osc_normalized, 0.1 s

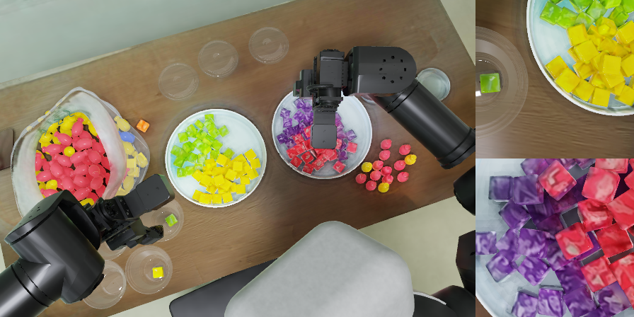R 467 -268 64, 23 -11 -97, 42 91 0, 28. L 334 158 122, 3 -31 -95, -100 -9 0, 35. Camera 165 47 1105, 21 -9 -97, -41 -91 0

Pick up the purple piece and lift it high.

[0.011, -0.012, -0.041, 0.000, 0.000, 0.000, 0.43, 0.000, 0.000, 0.000, 0.000, 0.000, 0.000, 0.23]
